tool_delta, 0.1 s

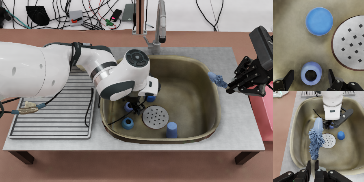R 281 555 386, -57 82 0, 0 1 100, 12. L -28 834 490, -8 99 13, 62 14 -77, 73. Camera 873, 0 83 56, 100 0 0

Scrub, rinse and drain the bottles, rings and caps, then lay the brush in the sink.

R500500500500500500488 L499500503500500500501
